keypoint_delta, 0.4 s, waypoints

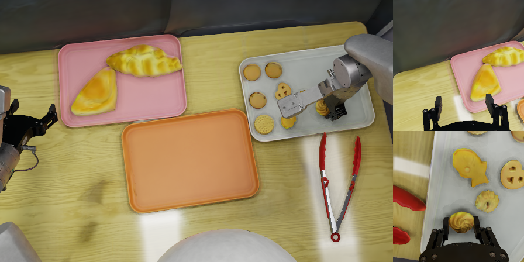R 307 1103 354, 0 100 0, -40 0 92, 39. L -335 957 301, 12 58 81, 99 -1 -14, 71. Camera 1140, 0 97 26, 100 0 0

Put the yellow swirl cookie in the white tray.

R510510502492500518508500482
